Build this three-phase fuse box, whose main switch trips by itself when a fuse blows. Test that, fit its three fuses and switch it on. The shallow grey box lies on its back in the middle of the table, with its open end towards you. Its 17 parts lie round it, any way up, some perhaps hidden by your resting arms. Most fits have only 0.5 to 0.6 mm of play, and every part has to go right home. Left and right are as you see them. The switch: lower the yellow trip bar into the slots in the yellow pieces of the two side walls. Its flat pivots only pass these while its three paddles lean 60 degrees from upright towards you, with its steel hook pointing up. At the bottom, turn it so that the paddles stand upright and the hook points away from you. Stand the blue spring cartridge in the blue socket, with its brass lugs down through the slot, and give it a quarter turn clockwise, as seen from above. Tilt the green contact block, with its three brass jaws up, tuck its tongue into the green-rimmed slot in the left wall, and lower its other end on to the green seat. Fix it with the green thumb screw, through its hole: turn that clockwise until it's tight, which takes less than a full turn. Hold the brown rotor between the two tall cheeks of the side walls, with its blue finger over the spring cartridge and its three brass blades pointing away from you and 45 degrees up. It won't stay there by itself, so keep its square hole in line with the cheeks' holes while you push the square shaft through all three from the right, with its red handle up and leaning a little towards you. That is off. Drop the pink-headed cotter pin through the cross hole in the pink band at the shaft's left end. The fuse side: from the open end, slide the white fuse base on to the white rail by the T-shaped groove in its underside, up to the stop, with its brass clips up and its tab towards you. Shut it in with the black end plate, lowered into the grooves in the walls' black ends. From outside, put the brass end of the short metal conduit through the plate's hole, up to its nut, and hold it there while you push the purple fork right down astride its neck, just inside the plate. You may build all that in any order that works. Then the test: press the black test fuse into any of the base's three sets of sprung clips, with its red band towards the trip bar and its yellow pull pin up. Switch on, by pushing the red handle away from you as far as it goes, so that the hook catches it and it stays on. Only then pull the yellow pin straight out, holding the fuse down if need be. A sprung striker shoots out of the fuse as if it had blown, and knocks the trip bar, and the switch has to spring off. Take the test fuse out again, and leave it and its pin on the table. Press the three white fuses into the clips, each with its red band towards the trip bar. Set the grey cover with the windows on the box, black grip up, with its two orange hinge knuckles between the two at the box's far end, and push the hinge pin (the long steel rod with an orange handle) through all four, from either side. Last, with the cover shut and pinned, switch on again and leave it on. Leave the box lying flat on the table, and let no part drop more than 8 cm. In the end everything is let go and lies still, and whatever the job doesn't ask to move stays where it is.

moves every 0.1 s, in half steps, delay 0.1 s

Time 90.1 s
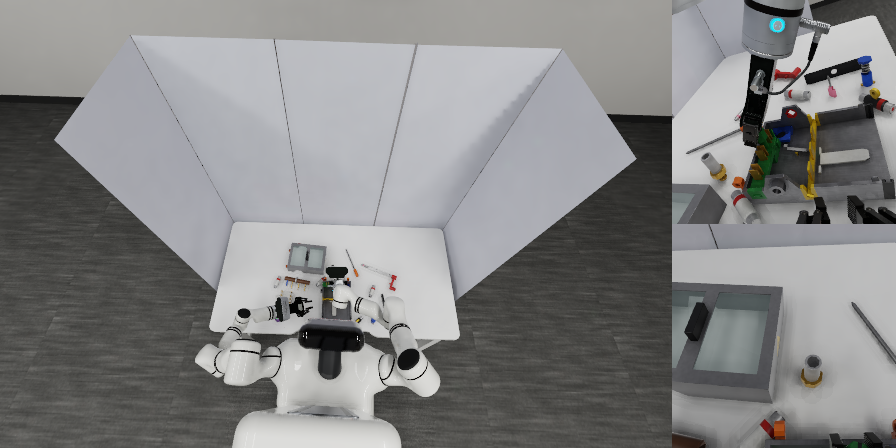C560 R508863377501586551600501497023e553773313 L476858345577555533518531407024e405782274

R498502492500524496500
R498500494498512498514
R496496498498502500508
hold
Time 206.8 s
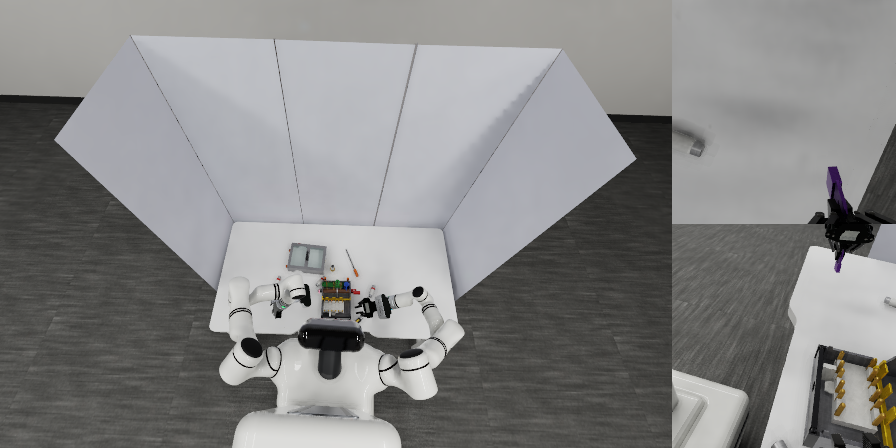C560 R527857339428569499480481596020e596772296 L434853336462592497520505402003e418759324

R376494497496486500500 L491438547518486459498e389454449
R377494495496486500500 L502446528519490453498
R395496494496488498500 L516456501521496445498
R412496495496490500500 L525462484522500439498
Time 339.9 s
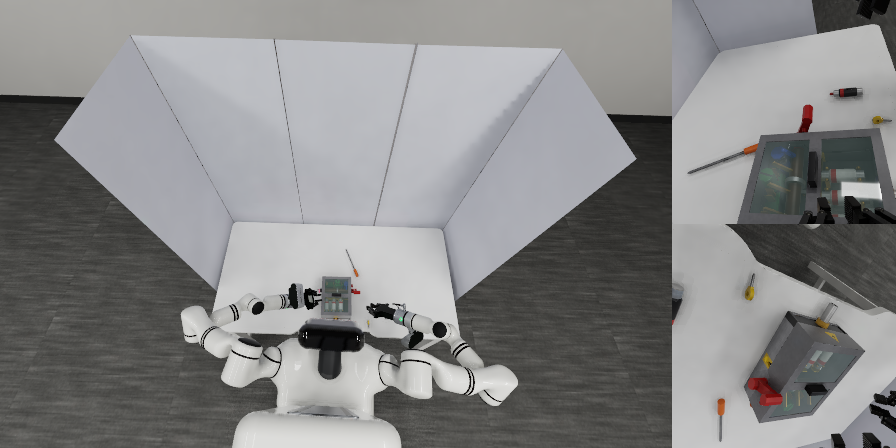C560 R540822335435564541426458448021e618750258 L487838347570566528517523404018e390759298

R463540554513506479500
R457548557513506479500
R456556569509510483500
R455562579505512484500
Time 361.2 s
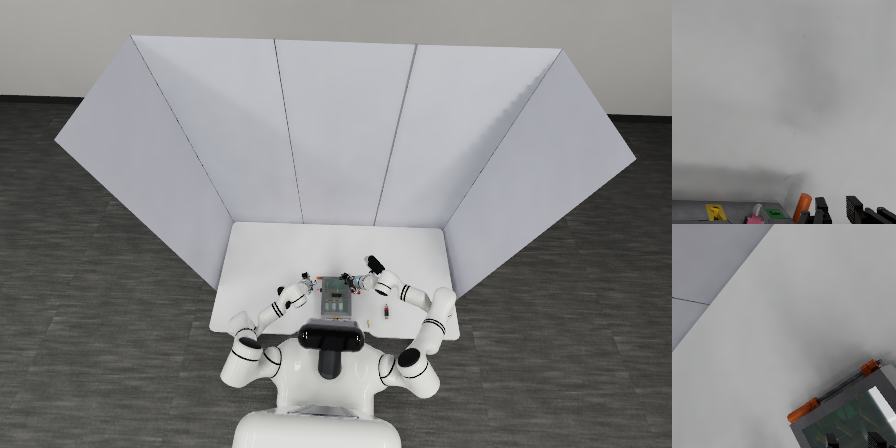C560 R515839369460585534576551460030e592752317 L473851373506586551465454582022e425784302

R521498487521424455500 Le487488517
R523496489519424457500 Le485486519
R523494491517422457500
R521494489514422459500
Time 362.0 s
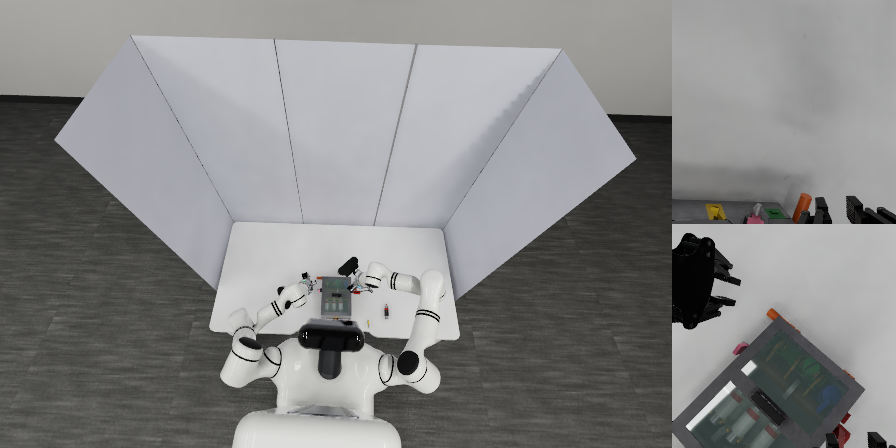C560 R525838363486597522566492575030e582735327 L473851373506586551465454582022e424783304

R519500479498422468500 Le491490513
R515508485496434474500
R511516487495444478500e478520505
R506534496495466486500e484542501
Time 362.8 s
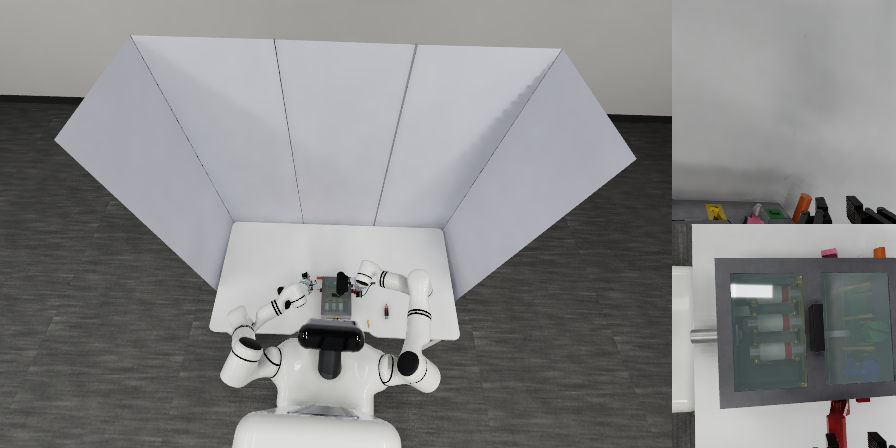C560 R531849360500599515501485599030e574741329 L473851373506586551465454582022e423781305

R496534496e493540490 Le495492510
R500500500
R500500500 L500500500
R500504504
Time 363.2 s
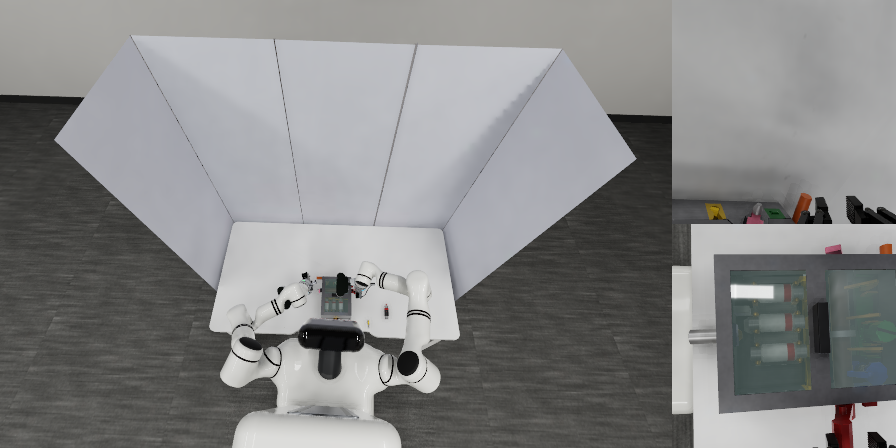C560 R531850360500599514501486599030e573743328 L473851373506586551465454582022e422781306

R496502498
R494500498
R494500498
R492512500
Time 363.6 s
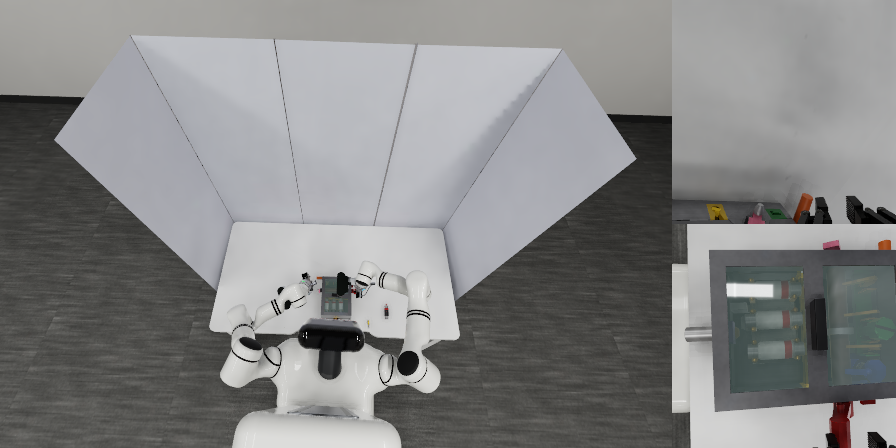C560 R531851361500599514501486599030e573744328 L473851373506586551465454582022e422781306

R490522501
R491516513
R493510524
R498500526e488516497
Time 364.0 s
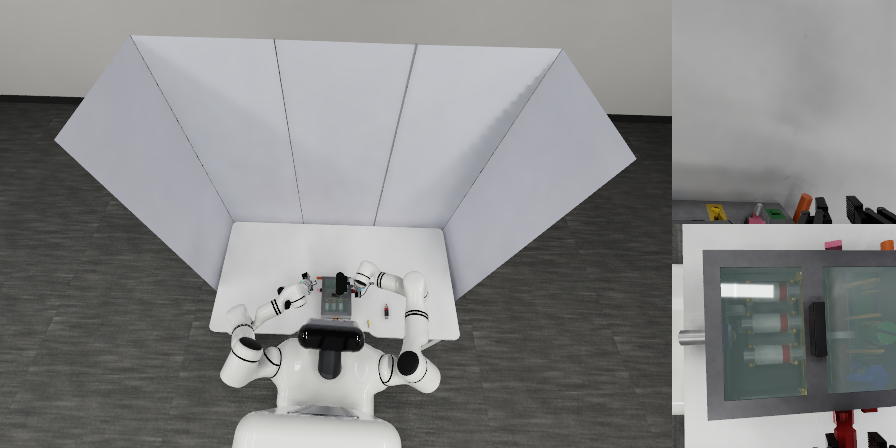C560 R530853362500599514501486599030e571746328 L473851373506586551465454582022e422780306

R496496530e488516499
R502504526
R502506526
R497506524
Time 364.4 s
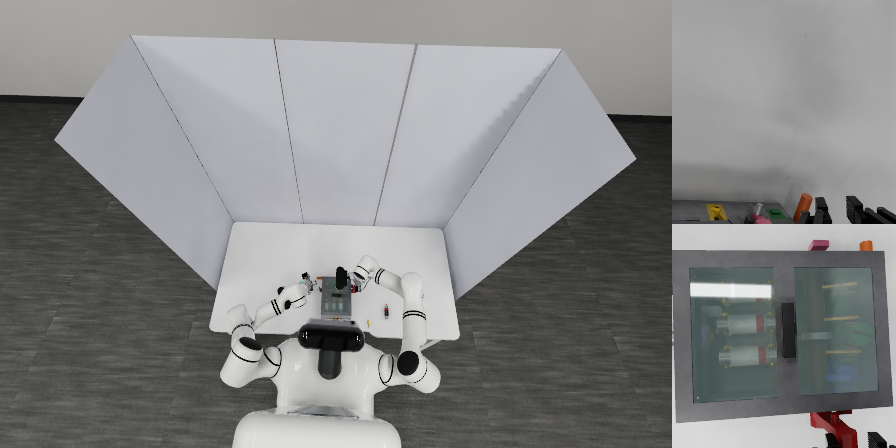C560 R530853369500599514501486599030e568748328 L473851373506586551465454582022e422780306

R495506522
R495506514
R494506508
R494506506
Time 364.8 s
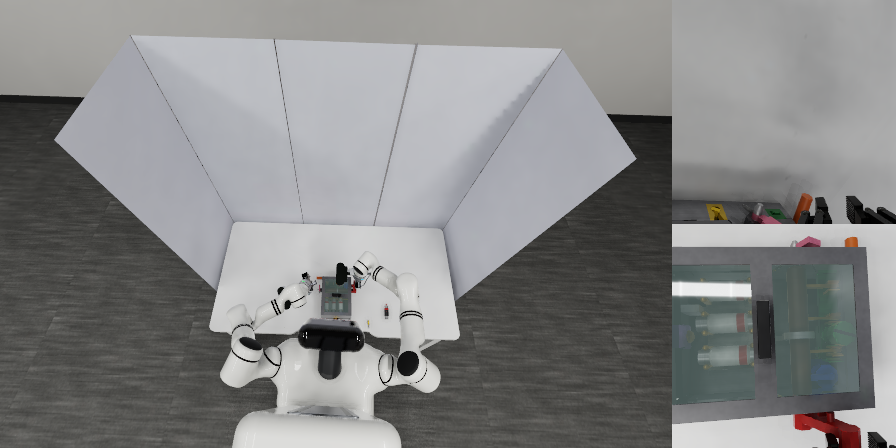C560 R531854373500599514501486599030e565749328 L473851373506586551465454582022e422780306

R494504506
R494502504
R496500500
hold
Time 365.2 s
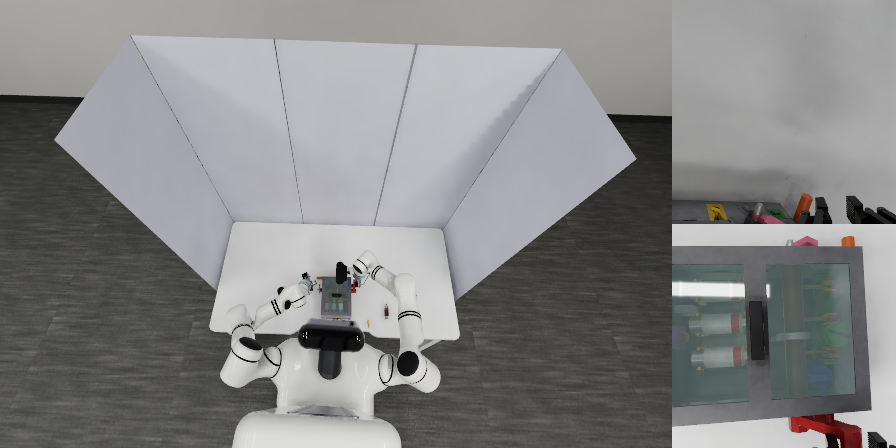C560 R530855374500599514501486599030e563750328 L473851373506586551465454582022e422780306

hold
hold
hold
R499494490
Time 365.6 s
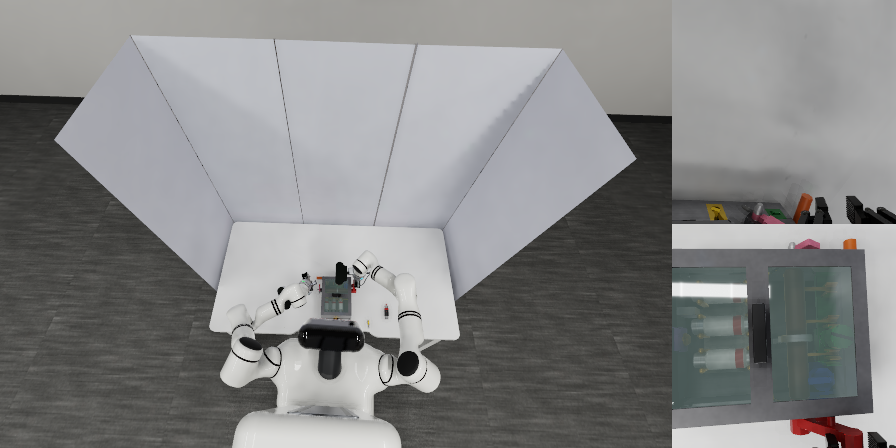C560 R530855374500599514501486599030e564750328 L473851373506586551465454582022e422780306

R501486478
R505466480500498498532
R509446487500500498532
R515432483500500498520
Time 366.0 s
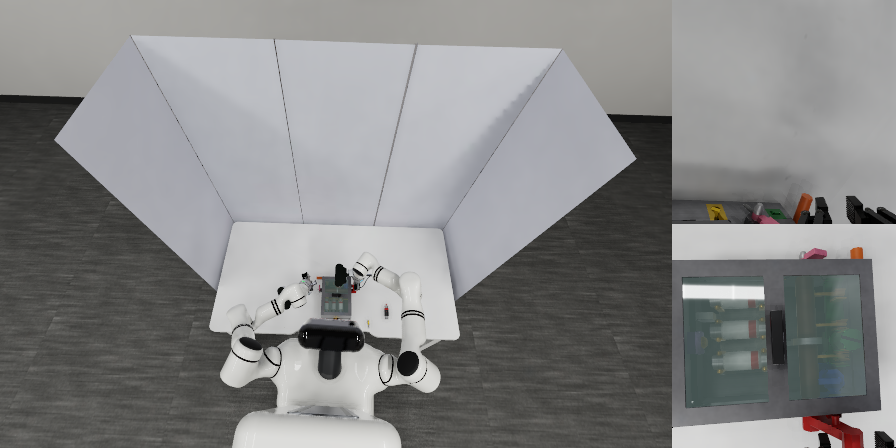C560 R529850370500599514501486599049e568746328 L473851373506586551465454582022e422780306

R524426472
R530436470
R532448474
R527464478
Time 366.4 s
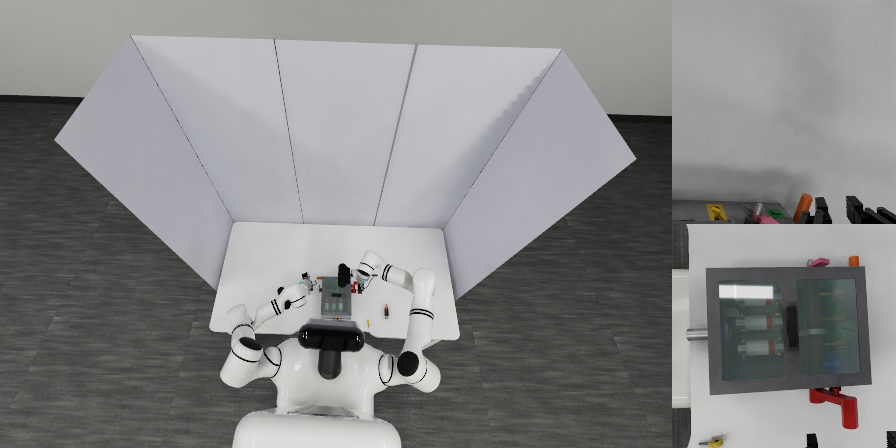C560 R533837364500599514501486599061e576737328 L473851373506586551465454582022e422780306

R519476485e528492492
R510490491e516502495
R508500496
R506502498
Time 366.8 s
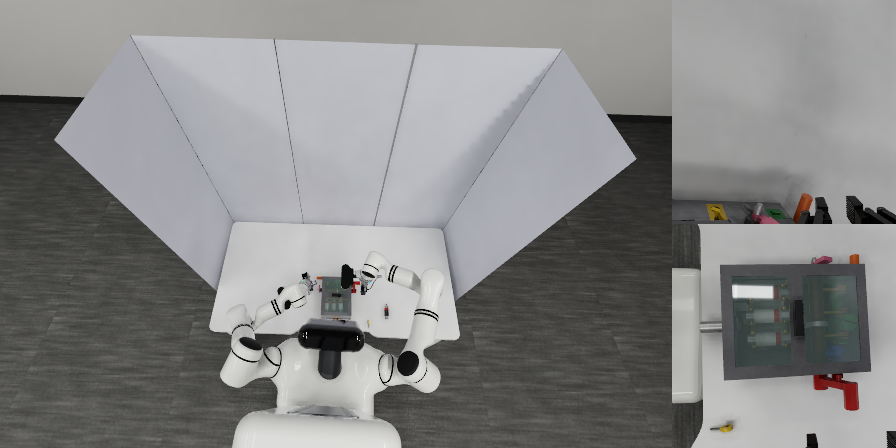C560 R535832362500599514501486599061e580735327 L473851373506586551465454582022e422780306

R506502498
R504502498
R504502498
R504502498
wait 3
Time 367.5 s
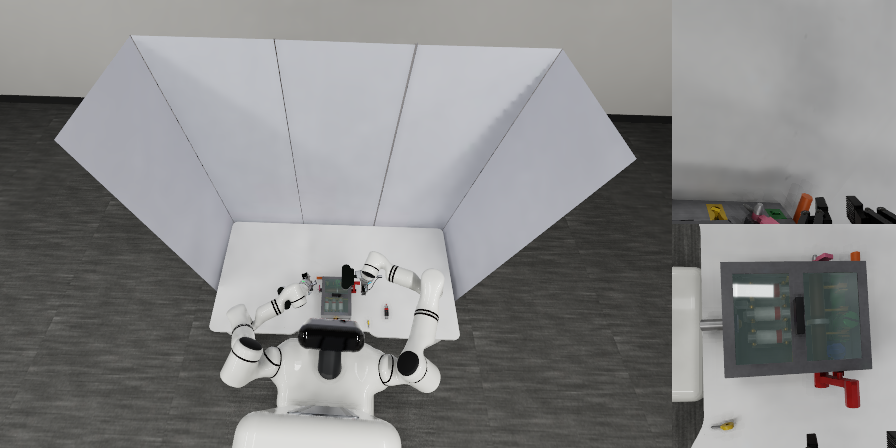C560 R536833362500599514501486599061e581735327 L473851373506586551465454582022e422780306

hold
hold
hold
hold
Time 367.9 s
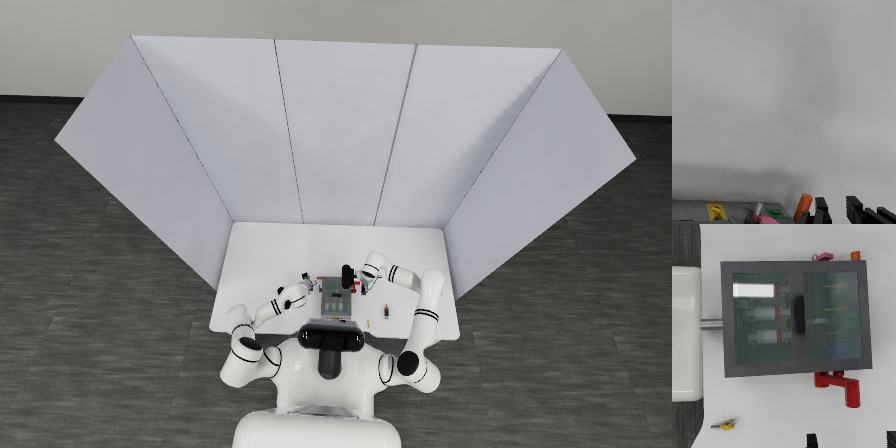C560 R536833361500599514501486599061e581735327 L473851373506586551465454582022e422780306

hold
hold
hold
hold
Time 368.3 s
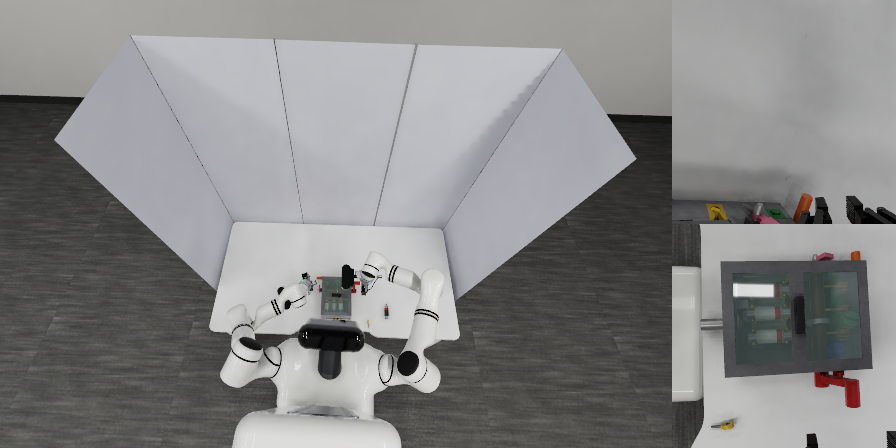C560 R536833361500599514501486599061e581735327 L473851373506586551465454582022e422780306

hold
hold
hold
hold
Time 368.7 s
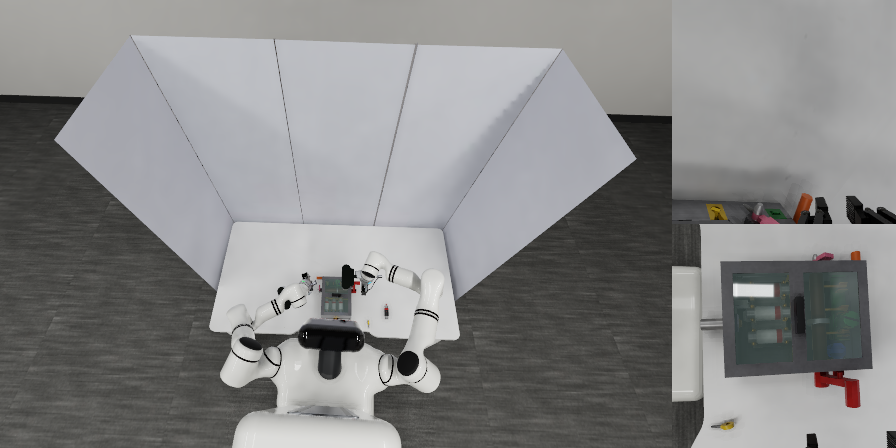C560 R536833361500599514501486599061e581735327 L473851373506586551465454582022e422780306

done
